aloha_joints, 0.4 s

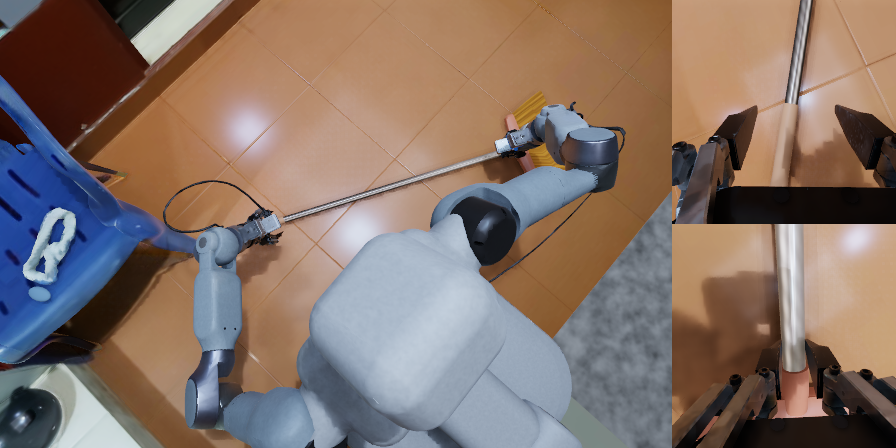R joints -105 31 24 43 -3 28 -27, -10 -717 28, 13 2 -99, 85 -52 10, 21. L joints 35 -64 25 -83 23 8 62, 385 -33 135, -4 -51 -86, -91 38 -18, 67. Camera 97 23 1435, 11 -13 -99, -76 -65 0
[0.617, -1.113, 0.436, -1.442, 0.395, 0.147, 1.088, 0.66, -1.827, 0.534, 0.425, 0.757, -0.050, 0.488, -0.474, 0.21]

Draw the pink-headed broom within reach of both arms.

[0.530, -1.263, 0.540, -1.217, 0.462, 0.057, 1.132, 0.63, -1.792, 0.528, 0.410, 0.740, -0.065, 0.502, -0.485, 0.53]
